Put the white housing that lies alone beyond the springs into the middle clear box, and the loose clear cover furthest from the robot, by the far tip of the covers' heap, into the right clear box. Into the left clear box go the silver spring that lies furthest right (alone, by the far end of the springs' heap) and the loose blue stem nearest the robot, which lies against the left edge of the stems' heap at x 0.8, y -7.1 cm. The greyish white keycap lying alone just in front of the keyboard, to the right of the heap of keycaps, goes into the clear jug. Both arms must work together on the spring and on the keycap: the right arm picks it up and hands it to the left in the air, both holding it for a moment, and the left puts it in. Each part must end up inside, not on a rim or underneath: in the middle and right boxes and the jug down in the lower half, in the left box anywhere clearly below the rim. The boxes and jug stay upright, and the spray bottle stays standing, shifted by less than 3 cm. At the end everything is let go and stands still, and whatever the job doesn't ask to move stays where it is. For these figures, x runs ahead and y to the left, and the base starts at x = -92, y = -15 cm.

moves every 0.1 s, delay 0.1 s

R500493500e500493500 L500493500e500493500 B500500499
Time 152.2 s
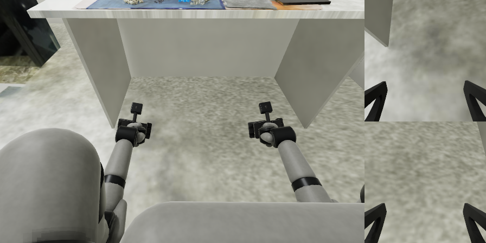C547 R587653386515565575598478500089e574601268 L445656386489567574598520497089e454601269

R497486500e499486500 L499486500e500486500
R497481500e499481500 L499480500e500481500
R498479500e500479500 L500478500e500479500
R498479500e499479500 L500478500e500478500
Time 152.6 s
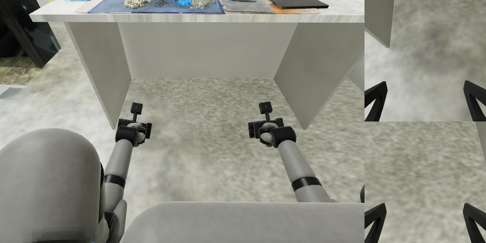C547 R590655390514565575598478501089e579603273 L448657389488567574598520498089e458603272

R498478500e499478500 L499479500e500478500
R498478500e500478500 L499478500e500478500
R498479500e499479500 L500478500e500478500
R498479500e499479500 L500478500e500478500
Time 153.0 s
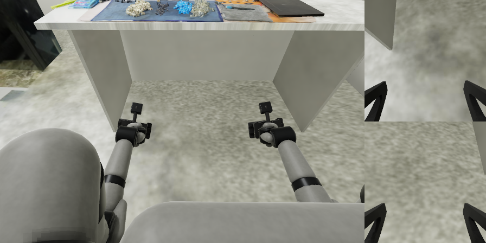C548 R588654385515565575598478500089e576602267 L446656385489567574598520497089e455602268

R498478500e499479500 L499478500e500478500
R498478500e500478500 L499478500e500478500
R498479500e500478500 L499478500e500478500
R498479500e499479500 L499478500e500478500
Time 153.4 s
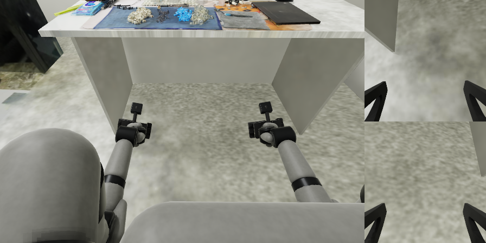C547 R586652386514565575598478500089e575600268 L444654386488567574598520498089e454600269

R499478500e499479500 L500478500e500478500
R498478500e500479500 L500478500e500478500
R498478500e500478500 L499478500e500478500
R498479500e499479500 L499478500e500478500
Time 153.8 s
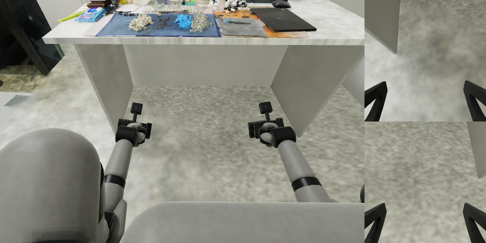C547 R588653386515565575598478500089e576601269 L447655387489567574598520497089e456601270

R498479500e500479500 L500478500e500478500
R498479500e499479500 L499478500e500478500
R498478500e499478500 L499478500e500478500
R497478500e500478500 L500478500e500478500
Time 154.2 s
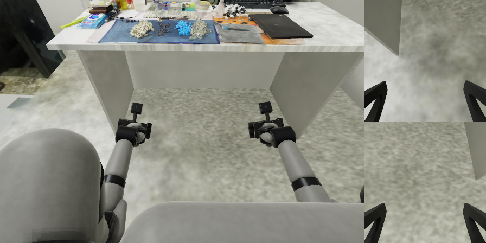C547 R588650383515565575598478499089e575599266 L446653384489567574598520496089e454599267

R498479500e500478500 L500478500e500478500
R499478500e499479500 L499478500e500478500
R499478500e500479500 L499478500e499478500
R498478500e499479500 L499478500e499478500
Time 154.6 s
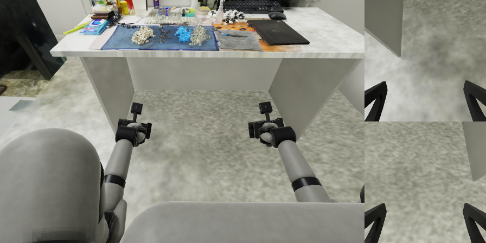C548 R587653385515565575598478499089e574601268 L445655387489567574598520496089e453601270

R498479500e499478500 L499478500e500478500
R498479500e499478500 L500478500e500478500
R498478500e500478500 L499478500e500478500
R498479500e500479500 L499478500e500478500
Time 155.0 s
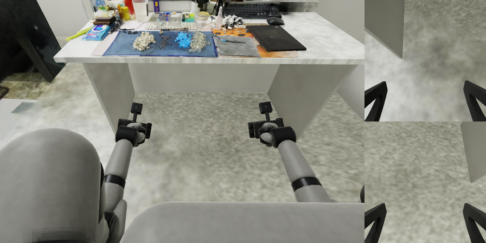C547 R591654387514565575598478501089e581603270 L450656386488567574598520498089e460603269

R498478500e499479500 L500478500e500478500
R498478500e499479500 L500478500e500478500
R498479500e499478500 L499478500e500478500
R498479500e500478500 L499478500e500478500
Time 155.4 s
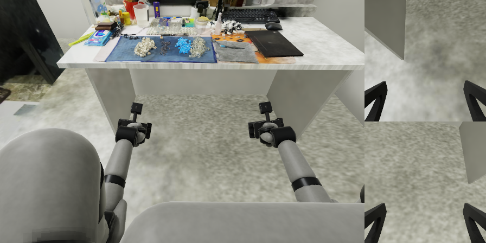C547 R589651384515565575598478499089e577600267 L448654386489567574598520496089e456600269

R498478500e500478500 L500478500e500478500
R498478500e499479500 L500478500e500478500
R499478500e499479500 L500478500e500478500
R498479500e499479500 L499478500e500478500
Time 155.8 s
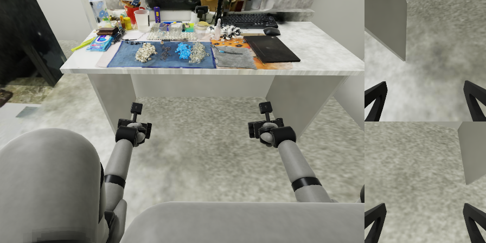C548 R589653382515565575598478499089e576601265 L447655384489567574598520496089e455602267

R498479500e500478500 L499478500e500478500
R498478500e500478500 L500478500e500478500
R498479500e499479500 L500478500e500478500
R499478500e499479500 L500478500e500478500
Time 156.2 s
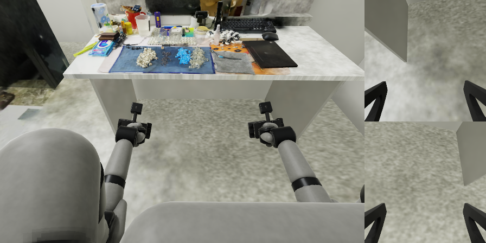C548 R591654384515565575598478499089e578602266 L449656385489567574598520496089e457602268

R497478500e499479500 L499478500e500478500
R498478500e500478500 L499478500e500478500
R498479500e500478500 L500478500e500478500
R498479500e499479500 L500478500e500478500
